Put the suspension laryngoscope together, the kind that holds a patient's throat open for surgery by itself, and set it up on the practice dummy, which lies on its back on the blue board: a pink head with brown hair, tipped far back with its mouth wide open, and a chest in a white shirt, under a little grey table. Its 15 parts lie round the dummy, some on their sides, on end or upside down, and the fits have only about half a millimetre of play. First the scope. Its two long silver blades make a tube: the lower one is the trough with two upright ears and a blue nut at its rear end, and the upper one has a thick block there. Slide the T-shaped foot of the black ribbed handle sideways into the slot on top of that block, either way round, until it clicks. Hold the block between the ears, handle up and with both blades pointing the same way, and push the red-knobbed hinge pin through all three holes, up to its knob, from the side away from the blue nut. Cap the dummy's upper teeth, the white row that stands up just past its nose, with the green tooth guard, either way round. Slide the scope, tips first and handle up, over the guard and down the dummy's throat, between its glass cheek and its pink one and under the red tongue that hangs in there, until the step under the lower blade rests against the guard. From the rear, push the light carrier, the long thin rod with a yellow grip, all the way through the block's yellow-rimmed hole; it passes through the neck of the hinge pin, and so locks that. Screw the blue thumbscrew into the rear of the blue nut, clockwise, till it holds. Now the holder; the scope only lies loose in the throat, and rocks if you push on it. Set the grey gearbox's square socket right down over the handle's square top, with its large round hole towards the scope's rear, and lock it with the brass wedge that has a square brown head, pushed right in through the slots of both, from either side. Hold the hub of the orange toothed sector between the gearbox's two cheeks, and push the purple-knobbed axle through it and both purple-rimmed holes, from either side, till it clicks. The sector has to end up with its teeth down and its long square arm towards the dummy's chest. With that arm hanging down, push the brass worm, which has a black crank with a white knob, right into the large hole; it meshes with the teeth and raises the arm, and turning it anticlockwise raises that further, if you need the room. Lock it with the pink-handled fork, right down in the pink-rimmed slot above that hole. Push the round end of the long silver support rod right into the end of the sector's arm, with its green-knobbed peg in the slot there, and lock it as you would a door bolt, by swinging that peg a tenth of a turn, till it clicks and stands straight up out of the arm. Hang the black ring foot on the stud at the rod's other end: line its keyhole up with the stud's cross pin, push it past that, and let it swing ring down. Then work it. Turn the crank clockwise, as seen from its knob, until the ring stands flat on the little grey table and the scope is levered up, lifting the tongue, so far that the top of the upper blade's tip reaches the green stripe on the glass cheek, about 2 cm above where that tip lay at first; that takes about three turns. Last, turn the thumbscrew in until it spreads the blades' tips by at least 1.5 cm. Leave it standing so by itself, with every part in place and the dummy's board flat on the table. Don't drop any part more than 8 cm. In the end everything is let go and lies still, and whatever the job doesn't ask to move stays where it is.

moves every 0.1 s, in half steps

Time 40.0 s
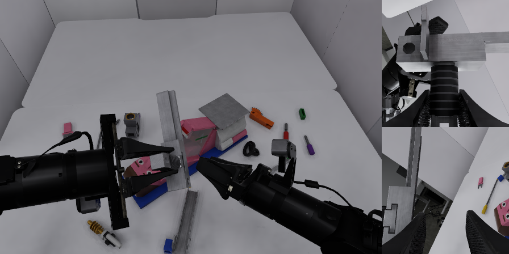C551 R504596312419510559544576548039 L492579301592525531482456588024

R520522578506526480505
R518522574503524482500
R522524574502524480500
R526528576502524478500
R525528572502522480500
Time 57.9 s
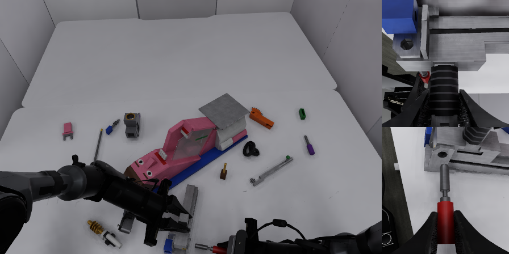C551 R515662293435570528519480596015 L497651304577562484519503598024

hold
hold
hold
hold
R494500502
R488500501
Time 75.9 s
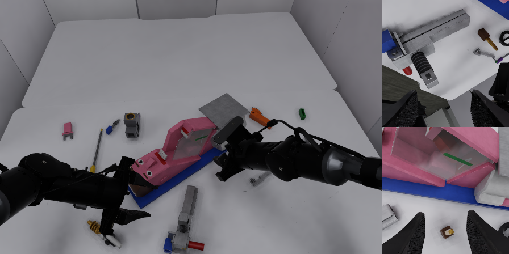C551 R518640345459575552569489571039 L477631310570570515526455585049

R533486567498520502500 L475484506523502510500
R540484577496522502500 L471480508529502510500
R530486558498516502500 L477486506521500510500
R534488557498516502500 L477486506521500510500
R539490561498520502500 L475484506523500512500
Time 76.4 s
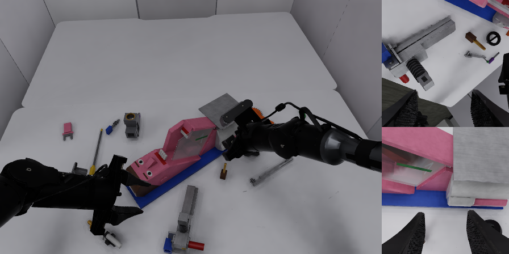C551 R525640356465577554577490563039 L474627310567570524529445578049

R547490572496522502500 L471480506529502512500
R536490555498518502500 L475486506521502510500
R538492551498516502500 L475486506521502512500
R546496556498520502500 L473484506523500514500
R555496564496522502500 L469480506527500514500
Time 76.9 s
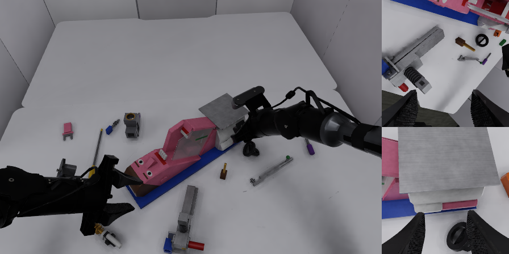C551 R535640368474579556586493551039 L470622310564569535534434567049

R542494549498516502500 L475486506521500512500
R544496548498516502500 L476486504521500512500
R552498552498518502500 L474484504523500514500
R560500559498522502500 L470480504527500516500
R547498544498516502500 L476486504521500514500
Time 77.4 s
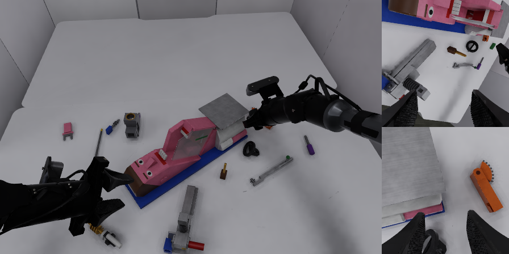C551 R547642378481581556592494539039 L466618310559566546540427555049

R549500542498516504500 L476486504521500514500
R555502544498518502500 L472482504523500516500
R564504551498520502500 L470478502527498516500
R549500538498516502500 L476484504521498514500
R553502536498516502500 L476486502521498514500
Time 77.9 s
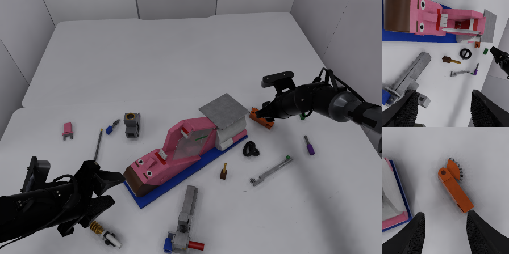C551 R558645385488582555596496527039 L463614309555563555545422544049

R559506539498516502500 L472482502523498516500
R567510543498518502500 L468478502527498518500
R554504532500516502500 L474484504519498516500
R554506530498516504500 L474486502519498516500
R562508533498518504500 L472482500523498518500
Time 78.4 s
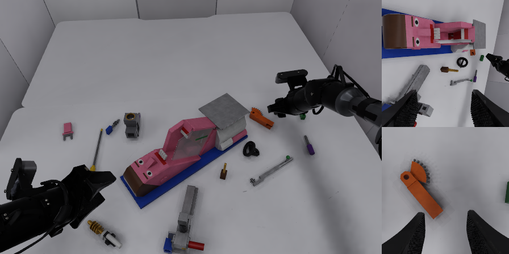C551 R570648391494584554599497516039 L459611308550559564552421533049

R569514535498518504500 L470478498527496520500
R554508526500514502500 L476484500519496516500
R554510524500516504500 L474484500519496516500
R558512527498518504500 L472482500521496518500
R562514529498518504500 L470480498523496520500
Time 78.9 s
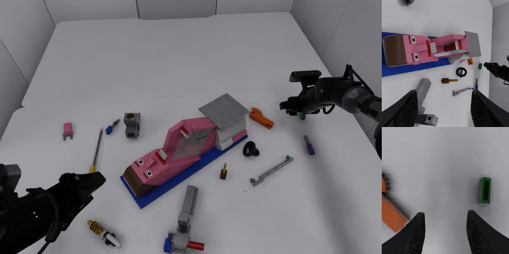C551 R583654396499586551600499505039 L455607306544553572559422522049

R554512522498514502500 L476484500519496517500
R542512523500510502500 L478486500517496515500
R530514522502508502500 L478486500515496515500
R522514524502506502500 L480488500513496513500
R520510522502506502500 L482490503511496513500
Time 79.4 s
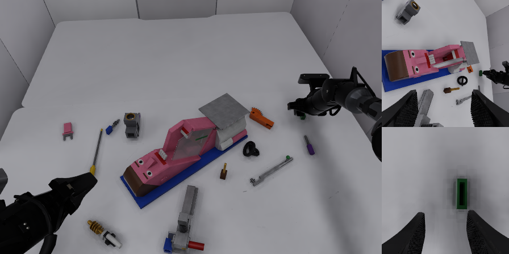C551 R591659398502587549600499498039 L452604305539548578565425514049

R517504519504506502500 L482492503511496511500
R515500517 L484492503509496509500
R513500517 L486492503507496509500
R513498519504504500500 L488490503508496507500
R513498519 L486490503508496507500
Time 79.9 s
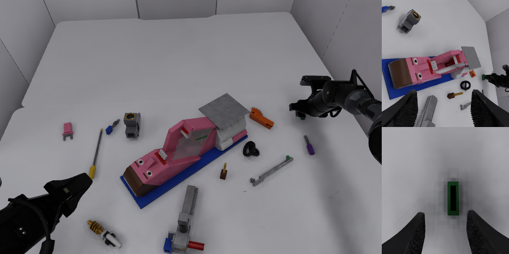C551 R593662400503587549600500495040 L451603304536546581568428511049

R511496517 L488492503508496505500
R507492513 L490494503506498504500
R505490510 L494496504
R503488510 L496496504
R501486510 L498498504
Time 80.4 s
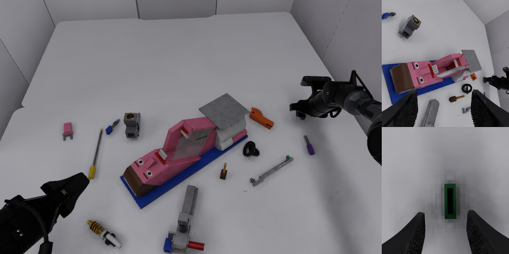C551 R594663401503587548600500495040 L449602305534545583570429510049

R501486510 L498498504
R503486510 L498498502
R501490508 L498498502
R502494504 L498498502
L498498502
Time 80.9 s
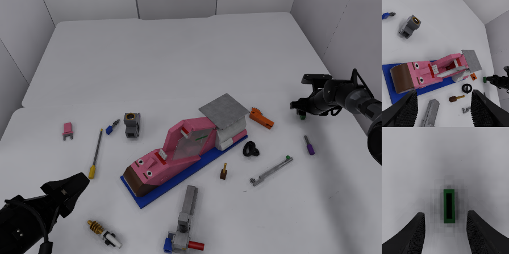C551 R594662402503587550600500494040 L449602305534545583570429510049

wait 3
R504512506
R505524510500502502500
R507530513
R503524508
R501518510
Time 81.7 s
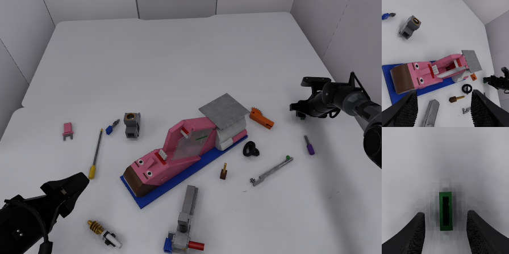C551 R595666403503587549600500493040 L449602305534545583570429510049

R499514512
R499514514
R499516512
R499516512
R499516512
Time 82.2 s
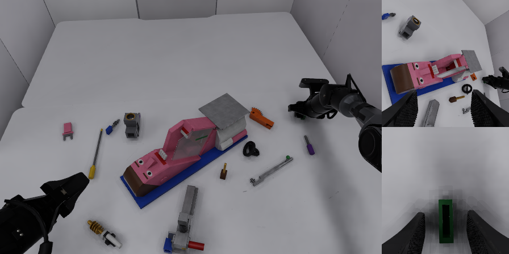C551 R596670405503587549600500493040 L449602305534545583570429510049

R499510508
R500506504
hold
R498500502500500500461
R498502502500500500461
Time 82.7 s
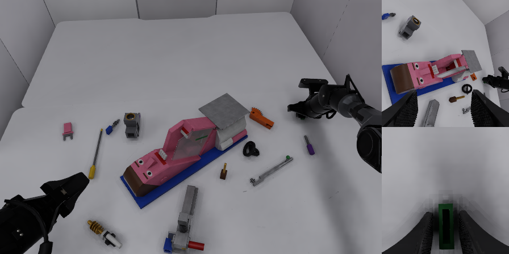C551 R596670406503587550600501493025 L449602305534545583570429510049

R498504500500500500476
R498504500500500500489
R498504500500500500490
R498504500500500500490
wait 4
R490474495 L508490507496500494500
R481446492498500502490 L515480513495502490500
R475426490498500504490 L519476516495504488500
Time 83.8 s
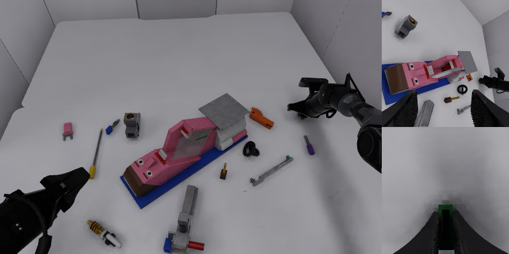C551 R595669406503587549600501492012 L450600306535544582567427510049

R454418494506498506490 L523476518491506485500
R436418501513498507490 L529478518489508483500
R423426504519498510490 L535476517485508481500
R417432504523496510490 L537478517483508481530
R417432504525496512490 L537478517483508481530
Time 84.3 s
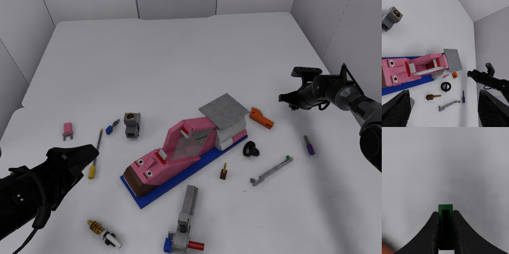C551 R582656405498583556600506495012 L455592311543544579558420513070

R420430502527498512490 L535482517483510483516
R420428500529498514490 L537484517481510483500
R420426496529498514490 L539484515481510483500
R422426492529496514490 L541484515481510481500
R423426488529496516490 L541484515481508481500
